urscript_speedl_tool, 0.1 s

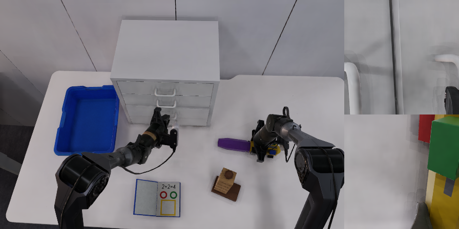R 291 986 360, -12 99 2, -17 0 -99, 44. L -54 877 439, 38 48 79, -4 86 -50, 6. Camera 1014, -3 89 46, 100 4 0

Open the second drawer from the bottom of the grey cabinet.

speedl(in_tool([0.000, 0.000, 0.000, 0.00, 0.00, 0.00]), a=5) # right
rq_move(255) # right
speedl(in_tool([0.061, 0.111, -0.152, -0.16, 0.01, -0.05]), a=5) # left
rq_move(255) # left
